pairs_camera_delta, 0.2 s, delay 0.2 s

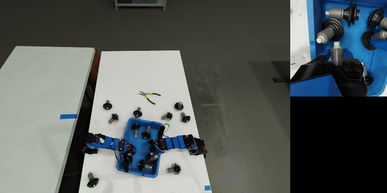R 36 308 804, -24 53 81, -96 -23 -13, 25. L -88 322 838, 14 50 85, -99 8 11, 39. Camera 954, 2 -50 -86

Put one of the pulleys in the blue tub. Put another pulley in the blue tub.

R: position x=-4 y=+1 z=+50 rotation rx=+0.1 ry=+10.3 rz=+3.8 grip=-17 | L: position x=-20 y=-7 z=-37 rotation rx=-0.9 ry=-1.9 rz=-3.2 grip=+1
